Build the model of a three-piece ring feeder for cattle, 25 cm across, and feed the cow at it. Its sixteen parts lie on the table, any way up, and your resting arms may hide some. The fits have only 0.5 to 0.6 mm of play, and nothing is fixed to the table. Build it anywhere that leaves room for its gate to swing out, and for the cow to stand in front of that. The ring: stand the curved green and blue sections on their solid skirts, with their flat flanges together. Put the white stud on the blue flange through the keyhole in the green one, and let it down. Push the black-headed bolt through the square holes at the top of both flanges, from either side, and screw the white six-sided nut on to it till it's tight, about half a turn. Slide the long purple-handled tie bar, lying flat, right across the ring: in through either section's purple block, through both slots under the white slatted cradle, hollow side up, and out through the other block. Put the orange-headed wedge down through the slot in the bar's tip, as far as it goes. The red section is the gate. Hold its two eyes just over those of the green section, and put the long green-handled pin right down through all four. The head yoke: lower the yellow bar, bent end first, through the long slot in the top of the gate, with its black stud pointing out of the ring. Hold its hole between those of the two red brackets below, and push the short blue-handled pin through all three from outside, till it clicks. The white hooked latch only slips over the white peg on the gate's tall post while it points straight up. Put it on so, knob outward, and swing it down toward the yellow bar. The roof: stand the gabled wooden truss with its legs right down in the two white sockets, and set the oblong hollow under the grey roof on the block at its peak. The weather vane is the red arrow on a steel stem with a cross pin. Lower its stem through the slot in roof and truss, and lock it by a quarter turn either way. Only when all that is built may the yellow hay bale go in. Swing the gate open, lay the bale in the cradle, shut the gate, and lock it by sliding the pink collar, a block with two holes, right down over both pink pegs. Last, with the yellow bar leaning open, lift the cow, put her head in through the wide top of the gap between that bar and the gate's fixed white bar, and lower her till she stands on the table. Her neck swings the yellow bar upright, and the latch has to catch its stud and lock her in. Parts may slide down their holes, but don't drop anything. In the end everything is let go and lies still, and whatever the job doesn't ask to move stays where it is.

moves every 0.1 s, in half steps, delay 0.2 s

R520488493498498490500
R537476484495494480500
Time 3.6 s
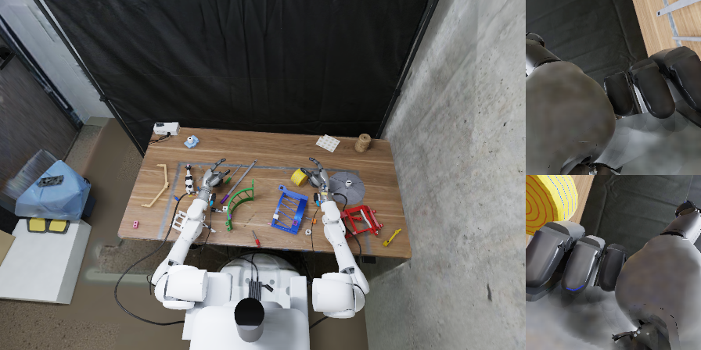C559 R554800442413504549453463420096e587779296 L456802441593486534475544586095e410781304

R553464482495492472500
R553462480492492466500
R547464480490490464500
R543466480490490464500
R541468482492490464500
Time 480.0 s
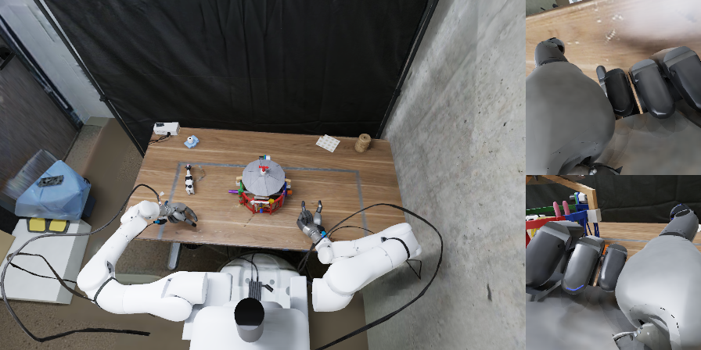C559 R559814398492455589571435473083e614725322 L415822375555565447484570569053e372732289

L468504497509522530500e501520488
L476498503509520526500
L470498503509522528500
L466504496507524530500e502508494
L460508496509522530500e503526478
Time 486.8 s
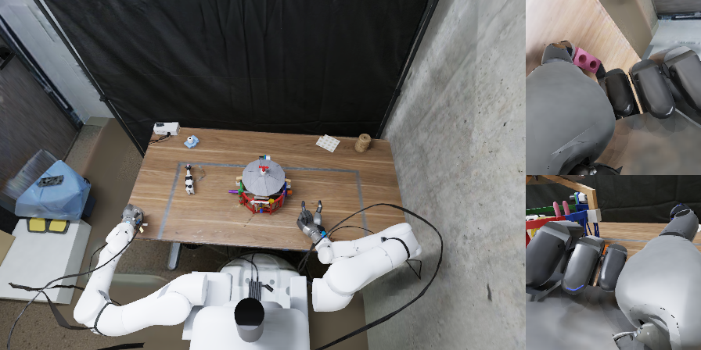C559 R559814398492455589571435473083e614725322 L340829380440580499499500600031e374738269

L577418515500506500490
L589424522500508500490
L591426524502510500490
L589428524502510500490
L591428524502510500490
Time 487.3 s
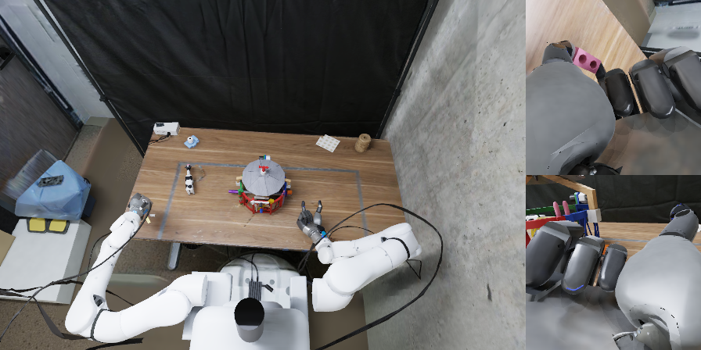C559 R559814398492455589571435473083e614725322 L359809385440580504507500600031e373733265

L591426526500510502490
L591422530502510502490
L592420534504510500490
L592422532504510500490
L591422530502512502490
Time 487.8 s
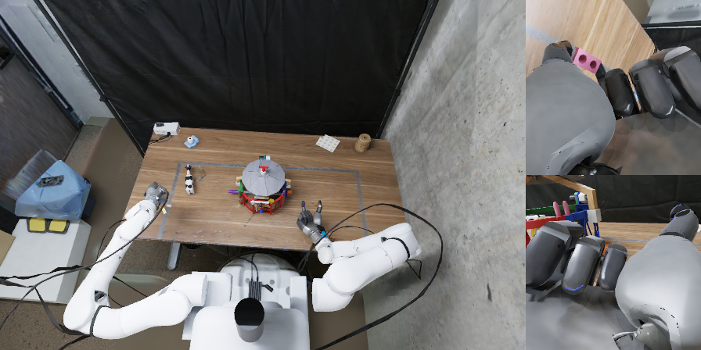C559 R559814398492455589571435473083e614725322 L382793390441580508514501599031e372730270

L593424530502512502490e496490552
L583438524504508502490e498494548
L575452519504508502490
L571462513502508500490
L544476508
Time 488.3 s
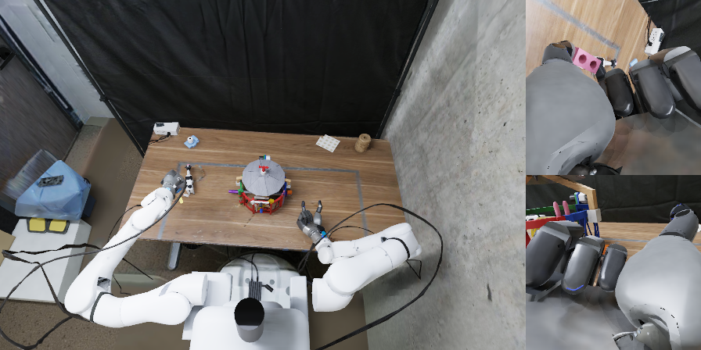C559 R559814398492455589571435473083e614725322 L403778396442580513521500598031e371727280

L546484502502504502490
L560490497500504502490e501494532
L578490496500508500490e504488542
L550488502
L548492500502504502490
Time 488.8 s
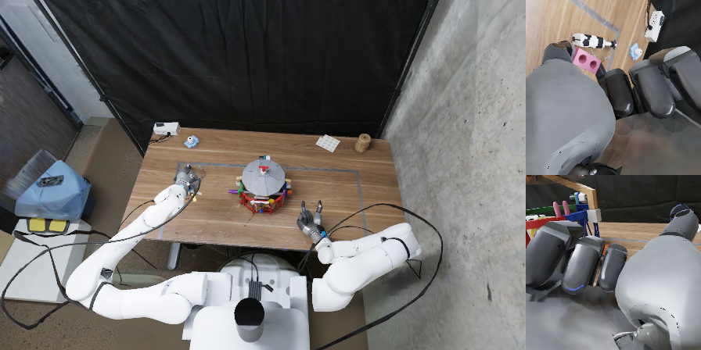C559 R559814398492455589571435473083e614725322 L418774396442580515526500597031e371723288

L560502491500504502490
L576504489500508502490
L552498496
L554486504504504500490
L568486501504506500490
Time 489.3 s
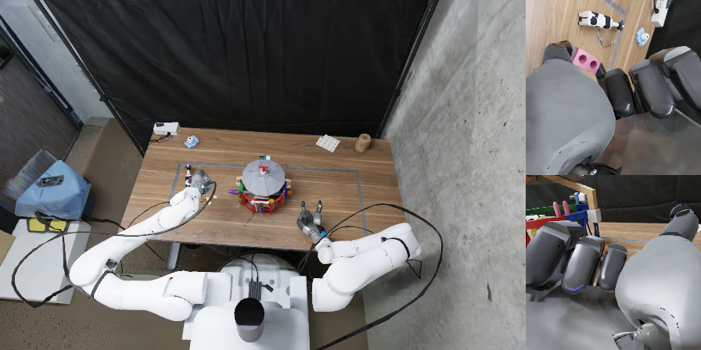C559 R559814398492455589571435473083e614725322 L431776393442580517529501596031e372723298

L582486498506508500490e523594573
L572484501504506498490e525596561
L588488498504510494490
L578488498504508498490
L588500488500510498490
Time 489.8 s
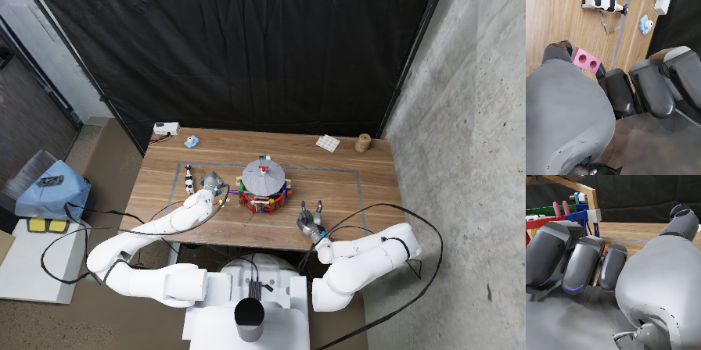C559 R559814398492455589571435473083e614725322 L444775393442579520531499595031e376735309

L562498495500508498490
L562500493500506498490e515468559
L566500493502504498490
L574496493502508502490
L554490498504506502490e522402585
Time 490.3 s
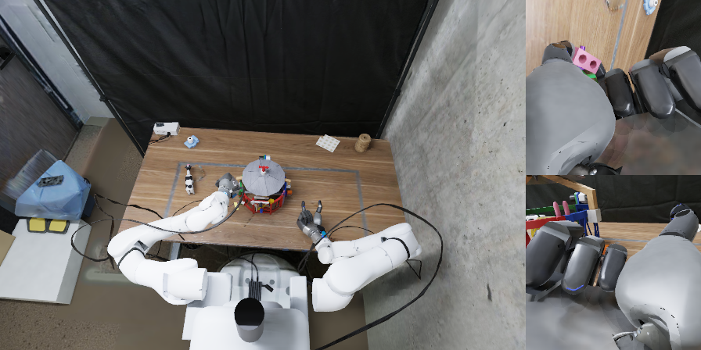C559 R559814398492455589571435473083e614725322 L460777390445581521536500593031e384739324

L560490497504506504490e540384598
L570490495504508504490
L580490496504508504490e595360614
L554490502506506506490e578388581
L550488504506508508490
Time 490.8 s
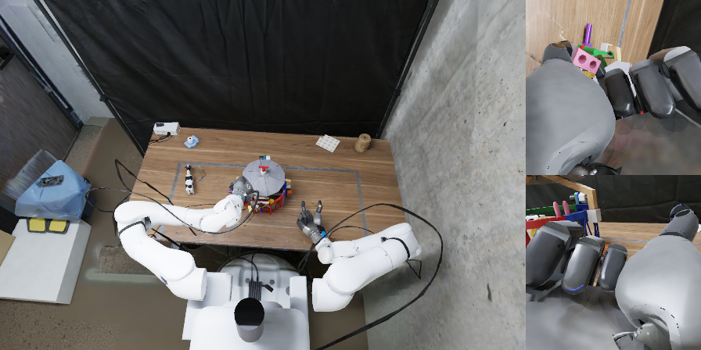C559 R559814398492455589571435473083e614725322 L476779387447582522539500592031e393720343

L560494499504508504490
L574498495504508502490e604436551
L550500496e580446534
L552496498504506502490
L564500495502506502490
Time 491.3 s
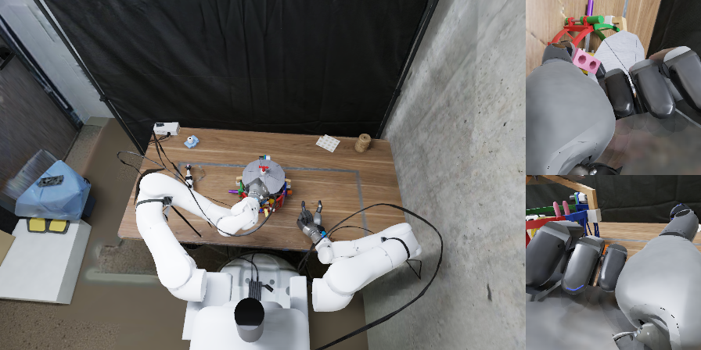C559 R559814398492455589571435473083e614725322 L490778386446580527544499590031e414703357

L578502490500508500490e591480522
L556500493e567474511
L556498501504506500490
L564508505
L578514502502506500490
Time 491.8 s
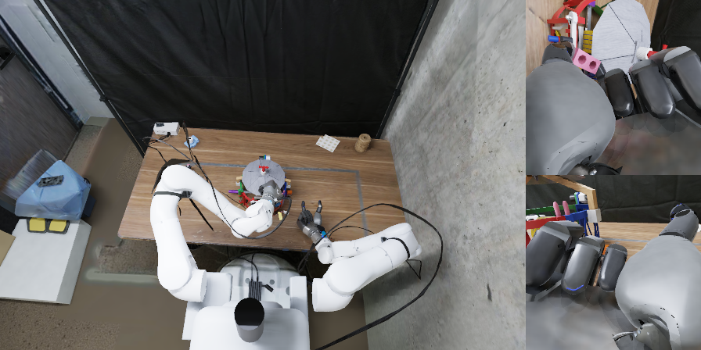C559 R559814398492455589571435473083e614725322 L503779385447580530547499588031e430698362

L552510500e552492502
L547518512e544494500
L553520532
L560530537
L541522518
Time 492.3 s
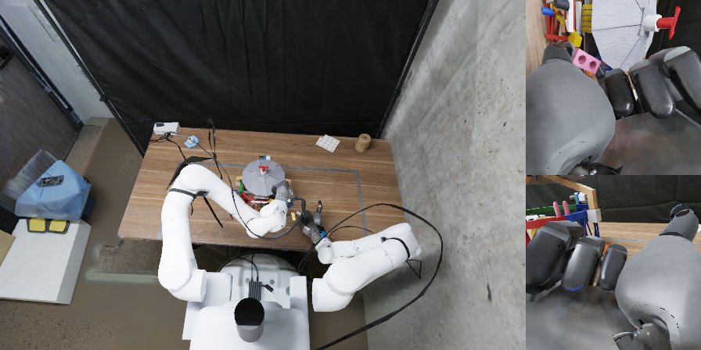C559 R559814398492455589571435473083e614725322 L517783388448579532549498587031e443699363

L529528525e520516499
L532536541e518522499
L530536549
L520536541
L514532533
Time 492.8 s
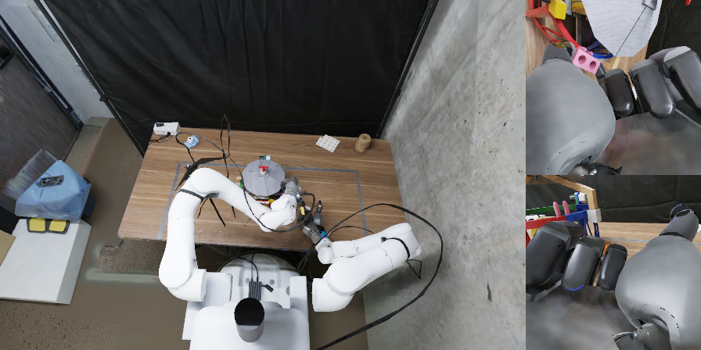C559 R559814398492455589571435473083e614725322 L525790398448579532550498587031e448706363

L509526526
L507520520
L507512512
L500510508
L496508508
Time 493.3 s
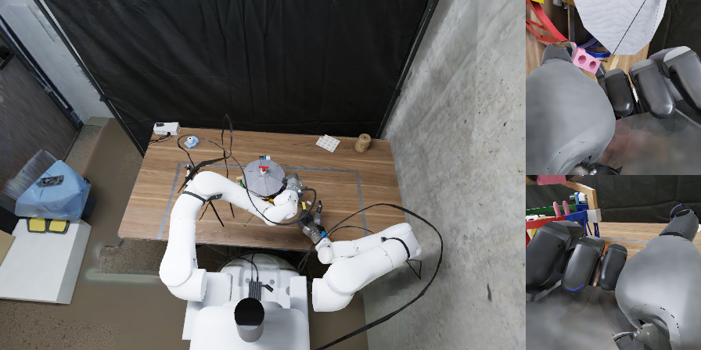C559 R559814398492455589571435473083e614725322 L527796404448579532549498587031e448711363

L492508510
L490508510
L490510508
L488510511
L492508506
